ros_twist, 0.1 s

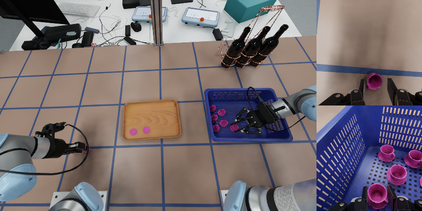R 389 -378 21, -20 71 -68, 96 27 0, 35. L 300 383 41, 5 -29 -95, 17 -94 30, 39. Camera 225 -13 697, 41 3 -91, -2 -100 -5

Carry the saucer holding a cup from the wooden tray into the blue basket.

right_twist: {linear: {x: 0.001, y: -0.001, z: 0.019}, angular: {x: 0.00, y: 0.00, z: 0.00}}
right_gripper: {position: 0.050}
left_twist: {linear: {x: 0.003, y: -0.014, z: -0.042}, angular: {x: -0.01, y: 0.01, z: -0.03}}
left_gripper: {position: 0.039}
